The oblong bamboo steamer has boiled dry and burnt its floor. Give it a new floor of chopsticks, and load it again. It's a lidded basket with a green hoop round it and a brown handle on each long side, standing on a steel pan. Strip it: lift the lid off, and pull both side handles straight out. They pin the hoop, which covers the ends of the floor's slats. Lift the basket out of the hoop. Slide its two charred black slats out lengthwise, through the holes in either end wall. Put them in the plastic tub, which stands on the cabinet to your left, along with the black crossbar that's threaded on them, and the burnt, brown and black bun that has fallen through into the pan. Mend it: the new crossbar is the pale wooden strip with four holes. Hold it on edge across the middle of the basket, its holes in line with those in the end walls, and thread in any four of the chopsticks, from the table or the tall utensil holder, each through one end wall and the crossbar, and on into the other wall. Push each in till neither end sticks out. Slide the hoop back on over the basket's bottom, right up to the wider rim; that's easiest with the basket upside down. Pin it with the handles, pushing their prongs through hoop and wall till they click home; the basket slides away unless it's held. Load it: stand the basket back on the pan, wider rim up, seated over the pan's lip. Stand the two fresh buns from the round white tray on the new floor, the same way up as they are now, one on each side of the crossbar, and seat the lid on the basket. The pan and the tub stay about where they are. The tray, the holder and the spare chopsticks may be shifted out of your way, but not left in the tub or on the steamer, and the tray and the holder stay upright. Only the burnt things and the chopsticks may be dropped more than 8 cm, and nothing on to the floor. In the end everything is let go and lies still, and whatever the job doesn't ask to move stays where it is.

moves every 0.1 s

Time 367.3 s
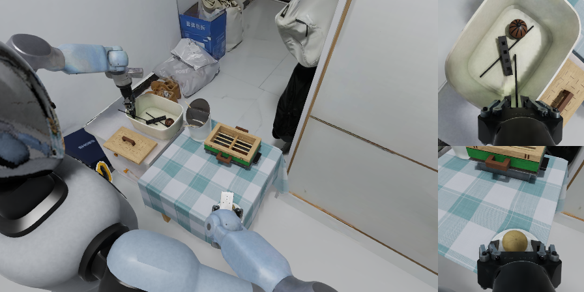C552 R505747368508582556599499488067e545644258 L394732479502600491512491401021e355612417

hold
hold
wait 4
R500500500500499500494 L500500499500500500494
R500500500500499500494 L500500499500500500494
R501501500500500500488 L500500500500500500490
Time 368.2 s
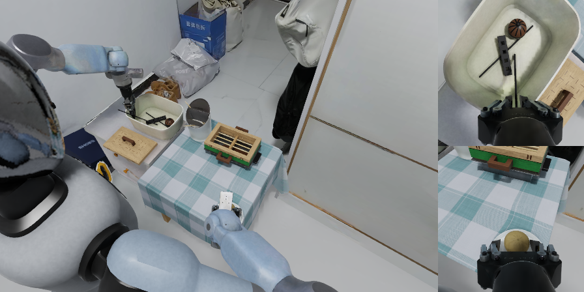C552 R505747368507582557599499489063e545645258 L394732478502600491512490401016e355612417

R502500500500500500488 L499499500500500500491
R502500500500500500488 L499499500500500500492
R502500499500500500488 L500499500500500500495
R502500499500500500488 L500499501
R502500500500501500488
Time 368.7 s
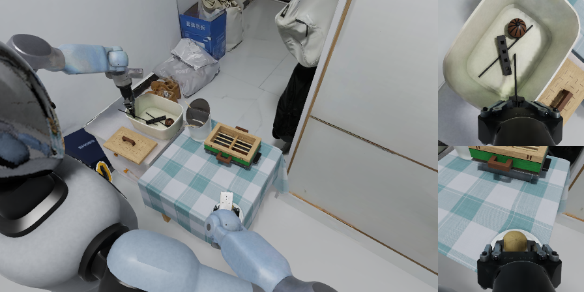C552 R505747368507582557599500489047e545644258 L394732478502600490512490401003e355612417

R502500500500501500488
R501501499500500500488
R501501499499500500494 L500500500501500500504
R501501499499500500494
R502489504500500500494 L502496499500506495500
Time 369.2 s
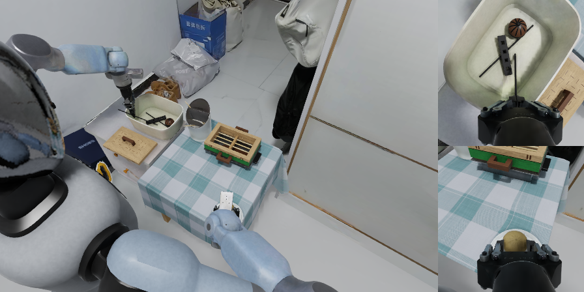C552 R505746368507582556599500489046e545644259 L394732478503600491509491401003e354612417

R502477508500500500504 L504493500500512491500
R502472520501499499500 L503491501500513490500
R501474529 L505490500500513489500
R499476533501498500500 L504490501500513489500
R501476534501497500500 L503491502500512489500
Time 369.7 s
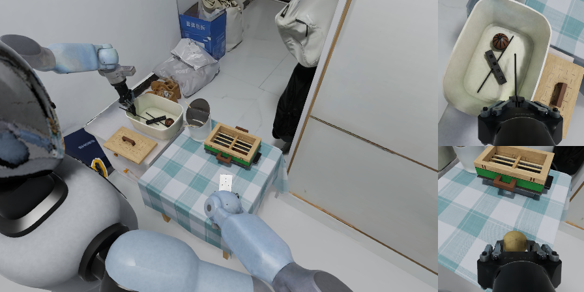C552 R504735379505583556600499492046e546644264 L397728478519597488482491402004e349612416

R502476533 L506493502500512489500
R502477533501498499500 L505495501500512489500
R501478533 L513500501500512490500
R502478534501498500500 L520506500500512490500
R501480535e503491529 L525512498500511491500
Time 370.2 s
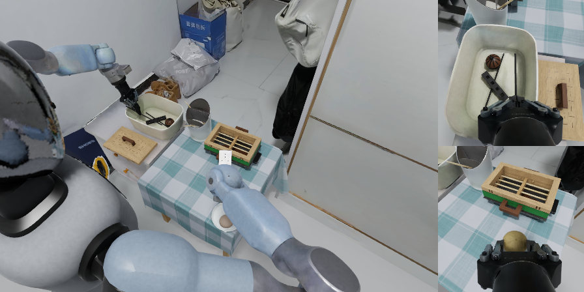C552 R502725395502583556600500496046e547645276 L404728477534592481458497409004e351618416

R503482536501498500500e503488532 L523515499500509492500
R502487536500497499500 L516520500500506495500
R503491536 L508523501500503498500
R501494537501498500500 L502524501
R503495538501498500500e498487533 L500524501e507523499
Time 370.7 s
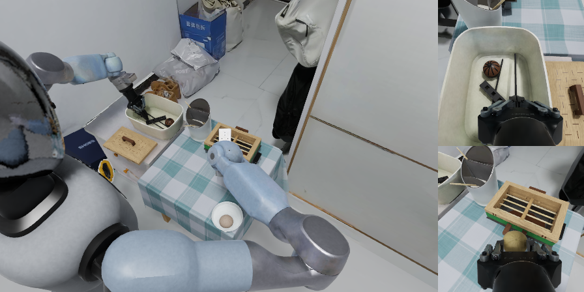C552 R501721412499582557600500501046e546643292 L410739477537590478450499413004e358628418

R504497537500498499500e497483535 L499515501e502515499
R504496538500498499500 L501504500
R503499537500498500500 L502499501
R504499537500498500500 L502499501
R505498523e496482522 L502499501
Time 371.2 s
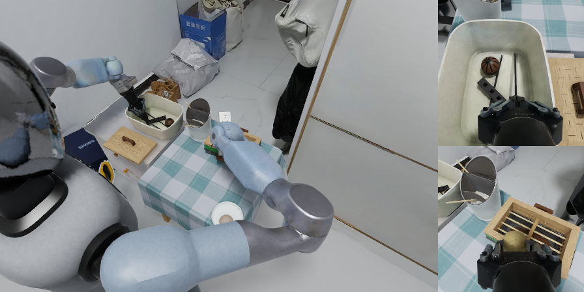C552 R500721430496582556600500506046e543639308 L409741477538590478451499413004e359631418

R505498520501500499500e496477521 L502498501
R504498522500499499500 L501499501
R501498523500498500500 L501499501
R504498514 L501499501
R505499510e496481513
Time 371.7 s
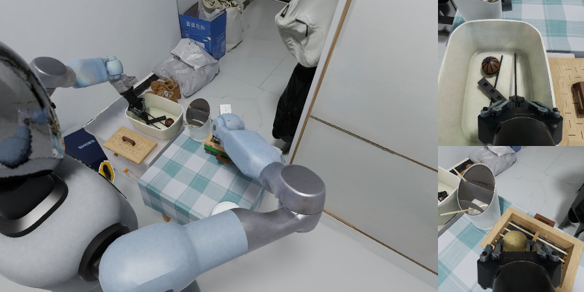C552 R500721438495582557600500508046e540633317 L409741477538590478451499413004e359631418

R502499511e495476516
R503496514
R503498511
R502499508500499500500
R501498507e495482510
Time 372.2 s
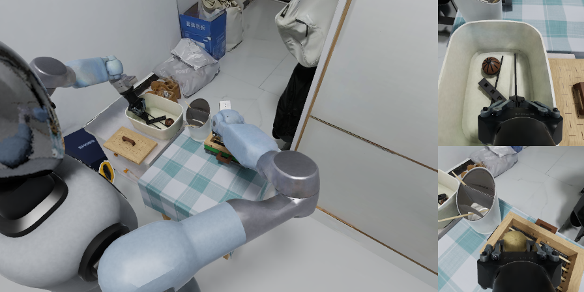C552 R500721443495582557600500509046e538628322 L410741477538590478451499413004e359631418

R503498507e495479512
R503496508
R503498507
R501498504
R501498502e498492503
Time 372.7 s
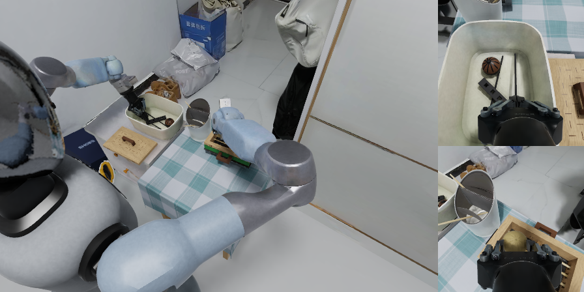C552 R500721446495582557600499509046e536623326 L410741477538590478451499413004e359631418

R501498501e499492502
R501497502
R501498501
R501498501
R501498501
R501498501
R501498501
R501498501
hold
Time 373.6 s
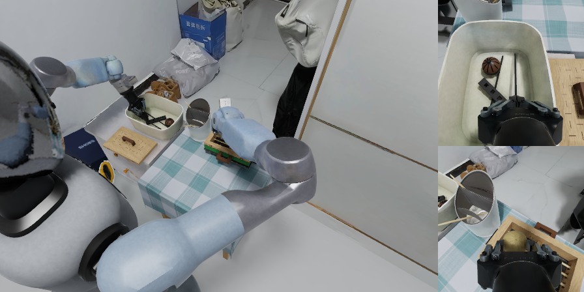C552 R500720446495582557600499510046e536622326 L410741477538590478451499413004e359631418

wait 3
R500508500
R500516500
R499519499
R498516499
R499512500e496497507
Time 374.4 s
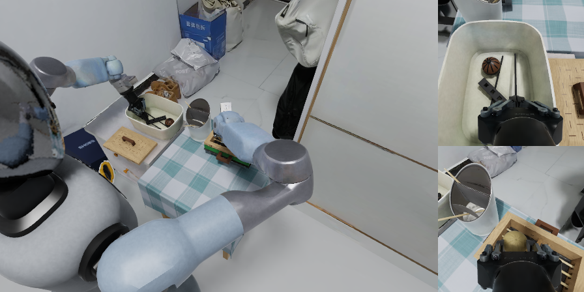C552 R501725446495582557600499509046e535624327 L410741477538590478451499413004e359631418

R499511499e495495507
R500508500
R500505501
R499506500
R498508499
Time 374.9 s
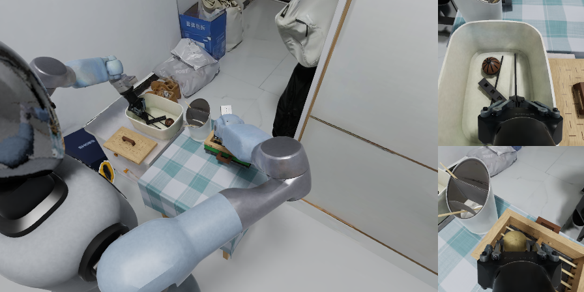C552 R501729446495582557600499509046e534623329 L410741477538590478451499413004e359631418

R498508499
R498506499e497496505
R498504499e497495505
R498502499
R498502499
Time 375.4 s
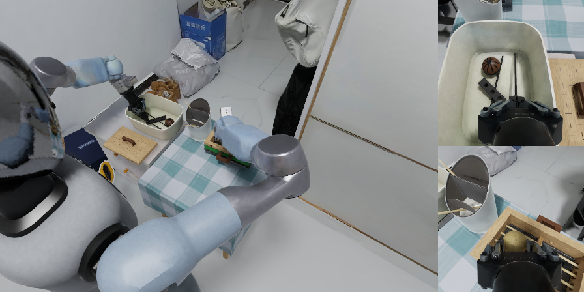C552 R501730446496582557600499509046e533623330 L410741477538590478451499413004e359631418

R498502499
R498502499
R498502499
R499502499
R499502499
R499501499
R499501499
R499502499
R499502499
R499502499
R499502499500500500520 L500500500500500500521
R499502499500500500520 L500500500500500500521
R499501499500499500514 L500500500500500500516
L500500500500500500505
